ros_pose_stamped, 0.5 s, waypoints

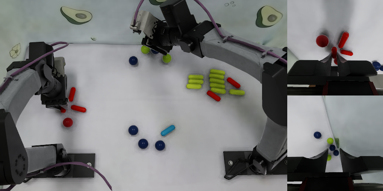R 397 10 91, 42 58 -70, 91 -30 29, 42. L 193 318 26, 10 -2 -99, 9 -100 3, 17. Camera -52 54 819, 33 -1 -94, -1 -100 0
right_pose: {position: {x: 0.3973, y: 0.0103, z: 0.0912}, orientation: {x: -0.714, y: -0.581, z: -0.375, w: 0.104}}
right_gripper: {position: 0.0418}
left_pose: {position: {x: 0.1929, y: 0.3183, z: 0.0262}, orientation: {x: 0.998, y: 0.047, z: 0.051, w: 0.011}}
left_gripper: {position: 0.0169}

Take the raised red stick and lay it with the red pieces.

right_pose: {position: {x: 0.3948, y: 0.0081, z: 0.0723}, orientation: {x: -0.714, y: -0.592, z: -0.358, w: 0.102}}
right_gripper: {position: 0.0416}
left_pose: {position: {x: 0.1898, y: 0.3254, z: 0.0196}, orientation: {x: 0.998, y: 0.042, z: 0.047, w: -0.004}}
left_gripper: {position: 0.0000}
